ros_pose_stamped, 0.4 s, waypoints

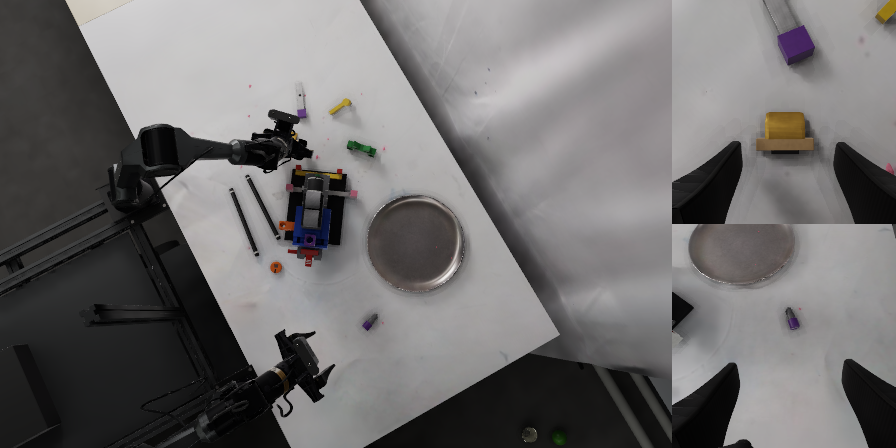R 236 -282 210, 69 4 -73, 5 -100 0, 77. L 419 242 30, 33 31 -89, 68 -73 -1, 67. Camera 310 -223 1442, 8 14 -99, 88 -48 0
right_pose: {position: {x: 0.2360, y: -0.2822, z: 0.2104}, orientation: {x: -0.929, y: -0.025, z: -0.369, w: 0.010}}
right_gripper: {position: 0.0765}
left_pose: {position: {x: 0.4190, y: 0.2419, z: 0.0297}, orientation: {x: -0.905, y: -0.357, z: -0.215, w: 0.088}}
left_gripper: {position: 0.0674}

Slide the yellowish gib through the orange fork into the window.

right_pose: {position: {x: 0.2293, y: -0.2833, z: 0.1929}, orientation: {x: -0.940, y: -0.029, z: -0.341, w: 0.008}}
right_gripper: {position: 0.0776}
left_pose: {position: {x: 0.4241, y: 0.2484, z: 0.0173}, orientation: {x: -0.903, y: -0.361, z: -0.218, w: 0.084}}
left_gripper: {position: 0.0682}
